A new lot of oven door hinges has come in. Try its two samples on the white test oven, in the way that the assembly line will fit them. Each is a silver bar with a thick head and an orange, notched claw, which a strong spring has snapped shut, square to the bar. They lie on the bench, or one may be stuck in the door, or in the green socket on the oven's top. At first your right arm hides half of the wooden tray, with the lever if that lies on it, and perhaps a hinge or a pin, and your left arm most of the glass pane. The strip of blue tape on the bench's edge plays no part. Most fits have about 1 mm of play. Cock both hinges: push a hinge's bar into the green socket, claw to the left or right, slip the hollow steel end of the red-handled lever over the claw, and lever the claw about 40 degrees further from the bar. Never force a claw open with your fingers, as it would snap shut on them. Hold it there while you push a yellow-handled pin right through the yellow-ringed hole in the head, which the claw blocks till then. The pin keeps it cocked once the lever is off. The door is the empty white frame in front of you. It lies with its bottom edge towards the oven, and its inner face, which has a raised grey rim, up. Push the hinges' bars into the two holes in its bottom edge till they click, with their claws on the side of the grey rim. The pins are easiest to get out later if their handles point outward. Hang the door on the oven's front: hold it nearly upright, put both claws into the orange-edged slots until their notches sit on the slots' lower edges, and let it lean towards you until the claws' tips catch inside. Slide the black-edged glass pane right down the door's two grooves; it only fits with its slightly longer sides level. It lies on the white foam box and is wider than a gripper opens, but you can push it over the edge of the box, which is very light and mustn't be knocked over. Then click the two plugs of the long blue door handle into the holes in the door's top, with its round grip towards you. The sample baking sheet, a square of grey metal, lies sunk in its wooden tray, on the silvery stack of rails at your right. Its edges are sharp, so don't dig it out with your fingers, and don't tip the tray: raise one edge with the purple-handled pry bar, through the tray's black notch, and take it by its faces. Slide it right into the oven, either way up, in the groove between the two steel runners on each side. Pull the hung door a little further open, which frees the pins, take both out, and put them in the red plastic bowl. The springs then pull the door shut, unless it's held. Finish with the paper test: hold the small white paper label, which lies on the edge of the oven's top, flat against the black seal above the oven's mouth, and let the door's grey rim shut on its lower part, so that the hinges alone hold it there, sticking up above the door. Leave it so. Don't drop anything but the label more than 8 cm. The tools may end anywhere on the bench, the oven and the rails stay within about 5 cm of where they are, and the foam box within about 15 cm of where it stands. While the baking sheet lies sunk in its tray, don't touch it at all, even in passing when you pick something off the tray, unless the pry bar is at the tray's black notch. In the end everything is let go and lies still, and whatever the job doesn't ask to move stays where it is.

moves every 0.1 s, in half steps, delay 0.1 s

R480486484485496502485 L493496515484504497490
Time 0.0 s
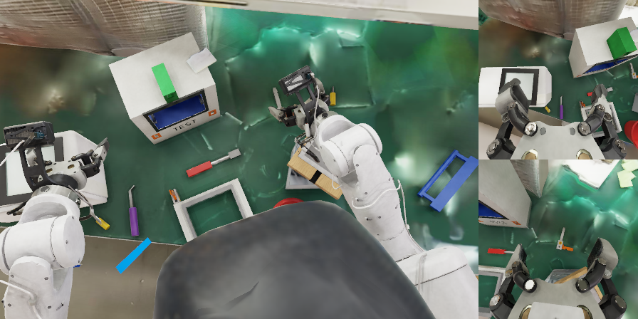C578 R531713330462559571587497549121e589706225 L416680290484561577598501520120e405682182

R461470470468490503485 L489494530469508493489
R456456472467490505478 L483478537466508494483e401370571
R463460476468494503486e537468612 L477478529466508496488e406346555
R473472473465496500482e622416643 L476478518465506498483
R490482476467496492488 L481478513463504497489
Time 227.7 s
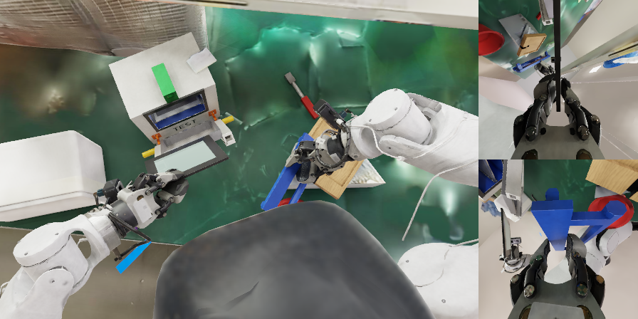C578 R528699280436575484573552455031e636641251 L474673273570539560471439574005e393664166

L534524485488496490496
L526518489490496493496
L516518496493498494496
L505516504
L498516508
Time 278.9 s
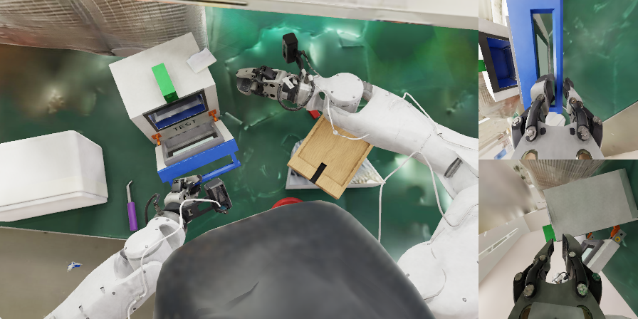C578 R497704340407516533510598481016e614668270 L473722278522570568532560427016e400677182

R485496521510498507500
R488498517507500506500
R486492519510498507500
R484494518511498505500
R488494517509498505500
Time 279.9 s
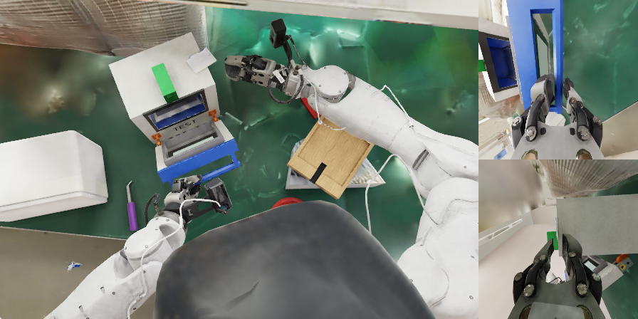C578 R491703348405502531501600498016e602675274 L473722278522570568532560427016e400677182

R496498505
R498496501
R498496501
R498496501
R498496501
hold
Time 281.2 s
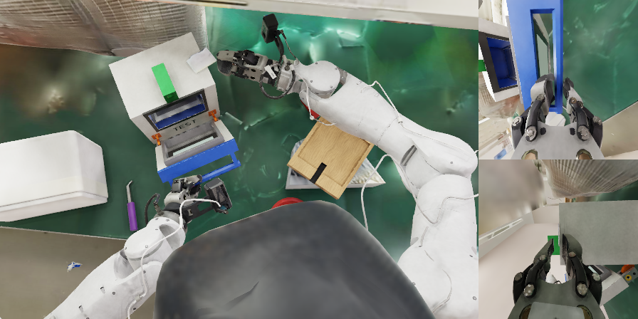C578 R485701350405500531500600500015e597676276 L473722278522570568532560427016e400677182

R484502506
R486502504
R488502505
R488504505
R486502504
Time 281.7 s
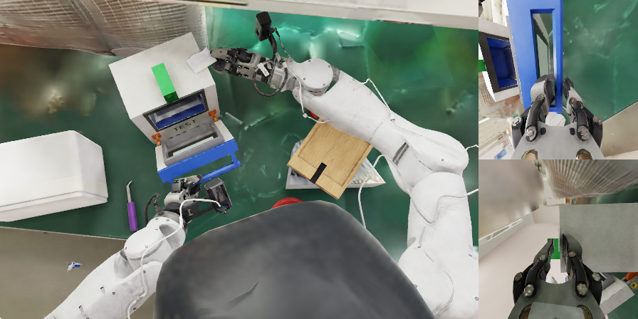C578 R482701352405500531500600500015e593677277 L473722278522570568532560427016e400677182

R491502502
R496502501500500500485
R500504500500500500485
R500502500500500500494
hold
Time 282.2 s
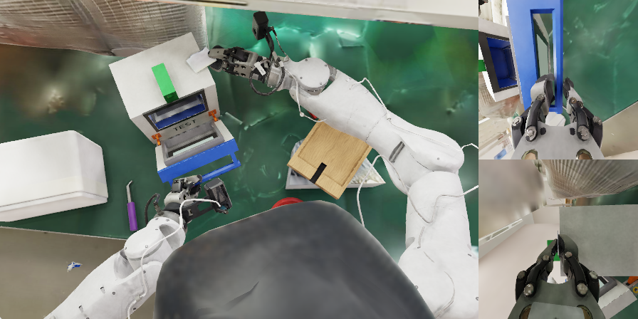C578 R480701352405500531500600500001e592676278 L473722278522570568532560427016e400677182

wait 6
R503482489511496497500
R507464475525492493500
R509456469535488494500
R508464467537488494500
R504476466537486494500
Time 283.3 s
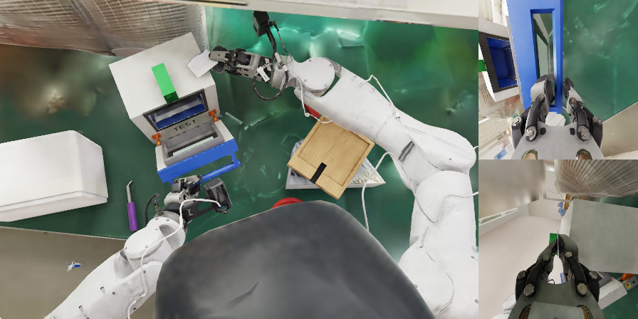C578 R481696347403499525504598519001e596674278 L473722278522570568532560427016e400677182

R502478465537486494500
R498482464537488494500
R496486463537488494500
R495490461536488492500
R496490463536488492500
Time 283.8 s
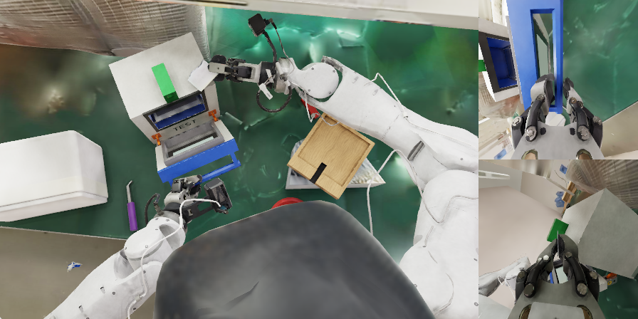C578 R481692338401498513505586551001e599672278 L473722278522570568532560427016e400677182

R494490463537488494500e508502494
R492492464537490494500e506506493
R491492466537490494500
R491492468537488494500
R491492474537486496500
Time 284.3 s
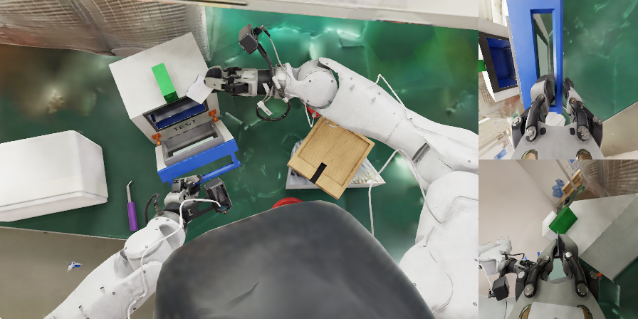C578 R479691329400503502504563577001e601671278 L473722278522570568532560427016e400677182

R489494476537484496500
R487496481534482498500
R488496484534480500500
R490500491533480502500
R489500495533478502500
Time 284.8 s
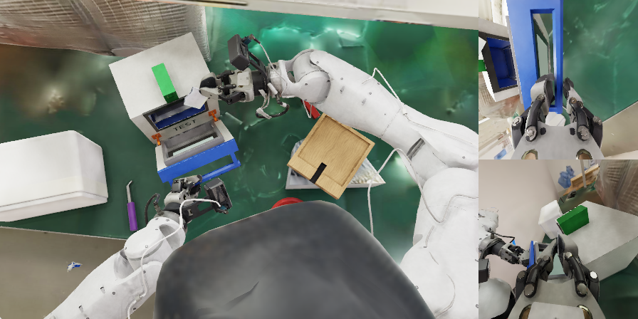C578 R476691322401507486489532594001e596669281 L473722278522570568532560427016e400677182

R488500498531478501500
R490500499530478503500
R492502500530476503500
R494510500532474499500e442372562
R498512508525480495500e447402545
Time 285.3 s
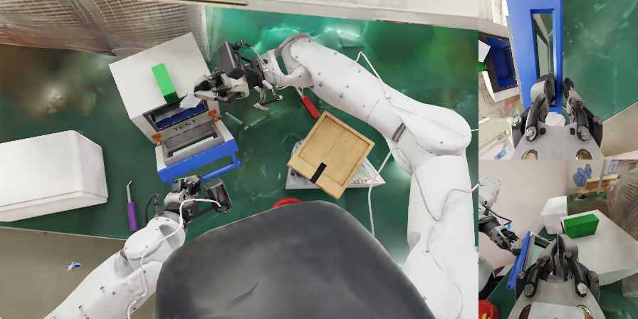C578 R473691320405509468469508595001e587662287 L473722278522570568532560427016e400677182

R501512517516490494500e455440524
R499508518509496497500
R495508511
R495506511502498499500
R498504506e477484506
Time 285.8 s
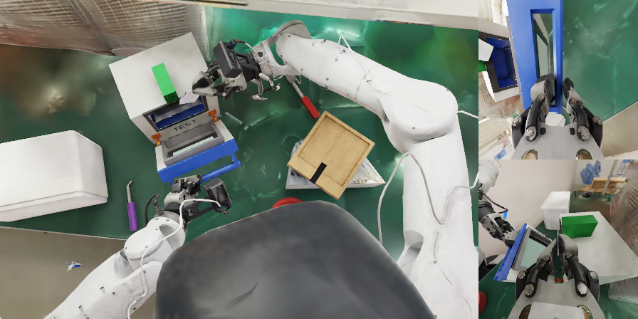C578 R472694324407513465464501593001e578651292 L473722278522570568532560427016e400677182

hold
hold
hold
hold
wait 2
R497498503 L494482513487500494490
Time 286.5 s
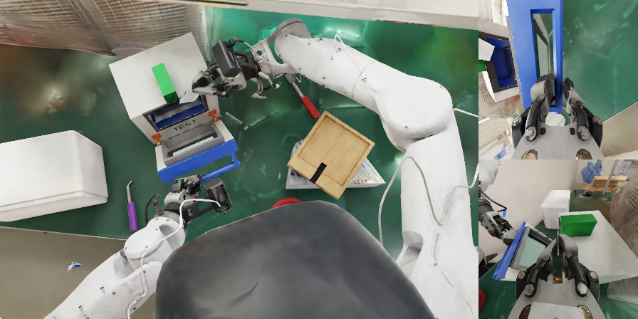C578 R472694324408514464464500593001e576649293 L473722278522570568532560427016e400677183

R496496507 L488466528472500488490
R498498506 L479452548472498488490
L475450555474498488490
Re489484503 L474454557472498488490
Re486482504 L472458558472498488490
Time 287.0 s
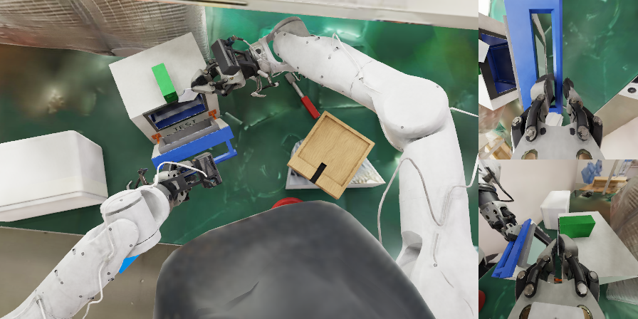C578 R472693325408513464464501593001e575649293 L470714283531582548537536414016e400675194

L482474540485498493490
L483480535487498496490
L486482531481498492490e496464549
L483480537483498493490e493456550
Re487482502 L489488522492500498490
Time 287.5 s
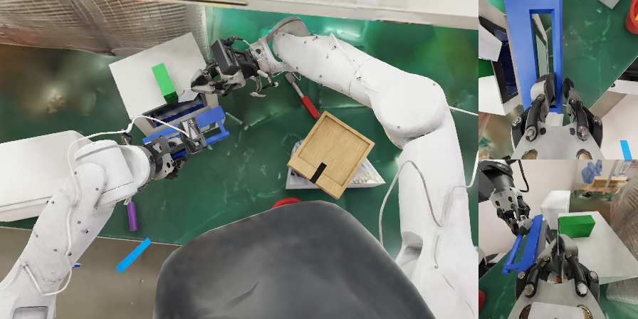C578 R472693325408514464464501593001e573647293 L466708292538587532540516410016e401670207

Re484480504 L490492518492500498490
L491492516490500497490
L490492520490498497490e494464527
L493494517492498498490e491460522
L495496509
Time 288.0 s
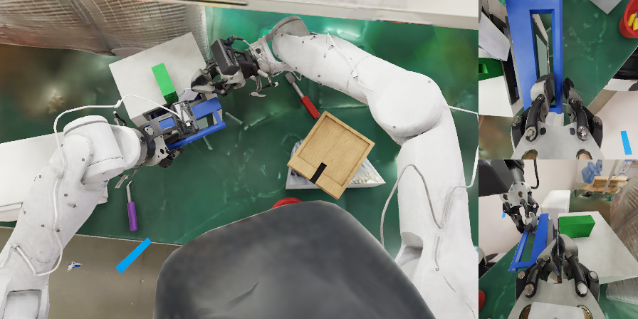C578 R472693325408514464464501593001e572644293 L464706297541588525540507409016e400663214

L496498507496500499490
Re485484502 L495496509494500498490
Re483484501 L494496513494500498490e497472518
L495496511494500498490e495466517
L496498507
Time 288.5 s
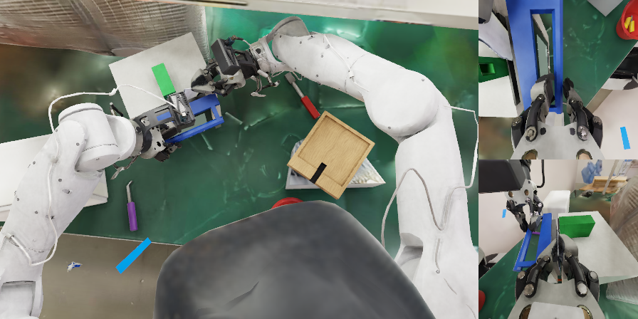C578 R472693325408514464464500593001e570643294 L463705299543588521541502409016e399659217

L497498503
hold
hold
hold
hold
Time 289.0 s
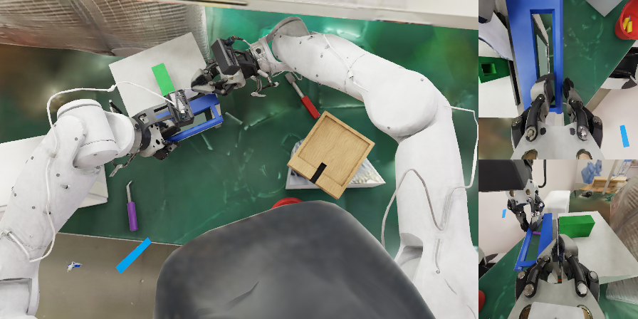C578 R472693325408514464464500593001e570642294 L463705299543588520540501408016e399657218

hold
L499500502500500500514
L499500502500500500509
L499498502500500500507
hold
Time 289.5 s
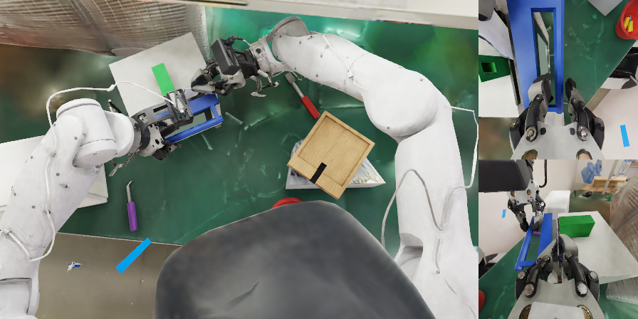C578 R472693325408514464464500593001e570642294 L463705299543588520541501409025e399656217

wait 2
L501498498
L501496498
R500500500500500500514 L485470493
R500500500500500500508 L472446489e476454489
Re487490500 L463434491e471444485
R499502496500498500505e487490500 L476462495
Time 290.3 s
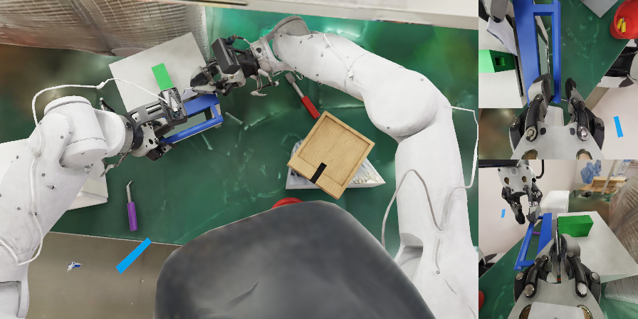C578 R472693326407513465465500594009e570642294 L460698297544588519540500408025e397653217

R498506493501496498506 L490490499
hold
hold
hold
hold
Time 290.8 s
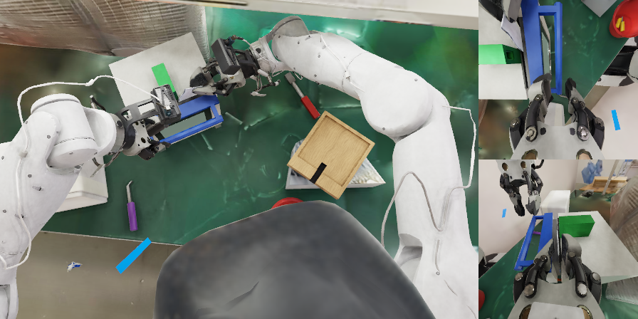C578 R472694325408514464463500593013e568641294 L459695297543588520540501408025e395649216

R507496504
R515494507
R529492513
R535492515 Le496478501
R533494514 Le494476500
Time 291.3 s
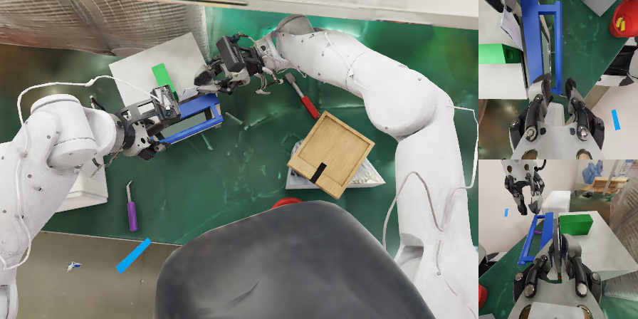C578 R476692327408514463463500593013e570640294 L459695297543588520540501408025e395648216

R528494512 L498496501
R522496511e502484501
R518496510e498484501
R515500505
R513498504 Le496480501
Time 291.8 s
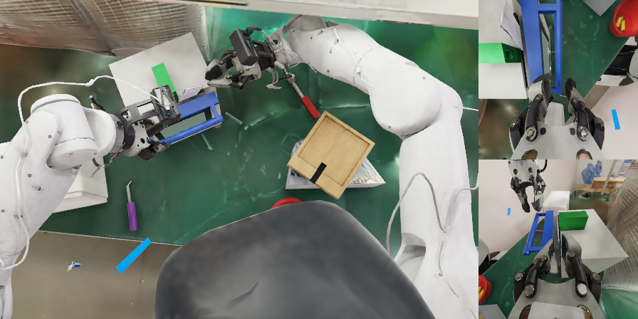C578 R481691329408513463463500593013e571639294 L458695297543588520540501408025e394646216

R513498506 Le496480501
R513498506 L494500500
R513498506
R508500502
R503500503
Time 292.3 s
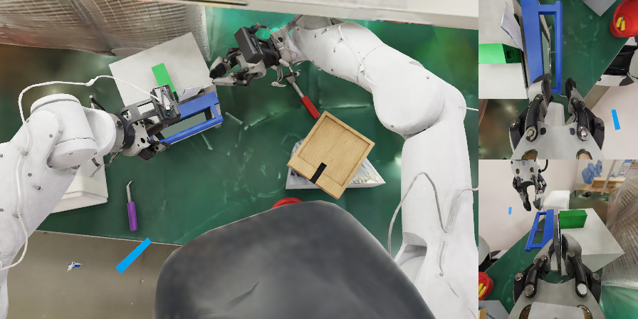C578 R483690330408514463463500593013e572639294 L458695297543588520540501408025e394644216

hold
hold
hold
hold
hold
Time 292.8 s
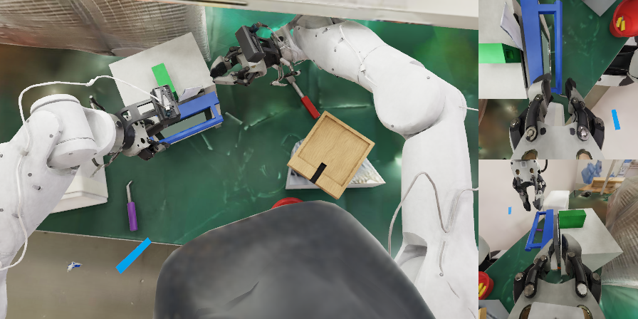C578 R484690330408514464463500593013e572639294 L458695297543588520540501409025e394644216

hold
hold
hold
hold
hold
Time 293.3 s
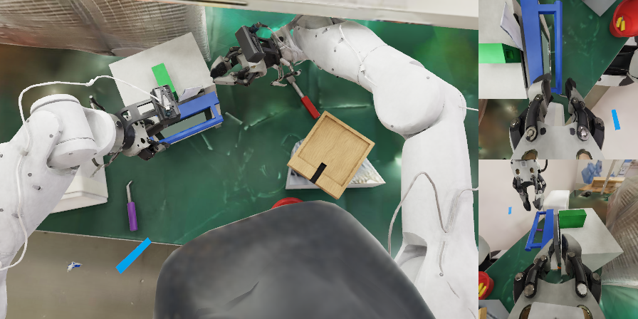C578 R484690330408514464463500593013e572639294 L458695297543588520540501409025e394644216

hold
hold
hold
hold
hold
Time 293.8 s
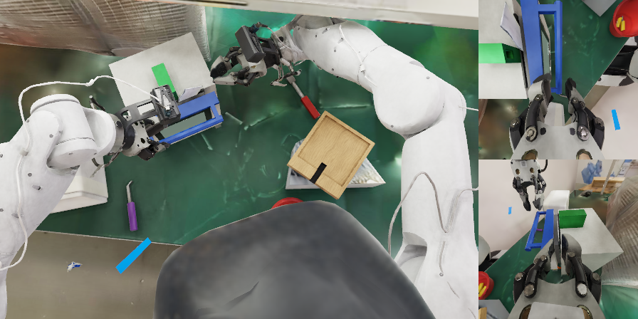C578 R484690330408514464463500593013e572639294 L458695297543588520540501409025e394644216

done
